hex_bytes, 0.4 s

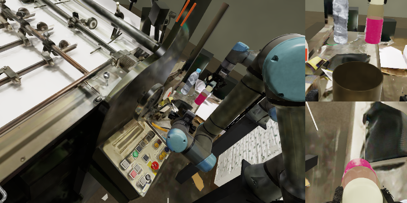R 603 429 878, 0 100 0, -89 0 45, 43. L 392 505 586, 43 34 83, 89 0 -46, 87. Camera 479, 25 60 76, 92 -39 0

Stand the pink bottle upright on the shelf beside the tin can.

D4B926871800800800F7A800800800800800800002
